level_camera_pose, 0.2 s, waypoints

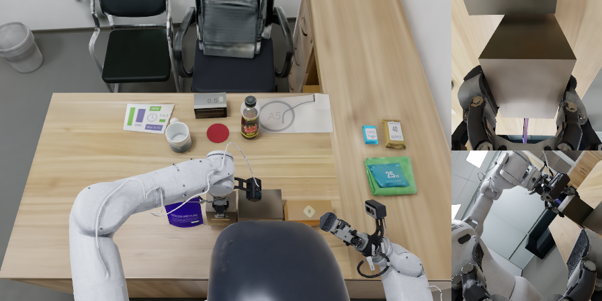R 266 961 265, -87 -34 36, -8 82 57, 108. L -37 1058 361, 0 100 0, -2 0 -100, 70. Camera 1214, -2 89 46, 100 2 0
R566740316413466536492582557108 L491765340500600500498500400070

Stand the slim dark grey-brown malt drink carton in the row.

R566740316413466537492582557109 L490767341500600501499501400029
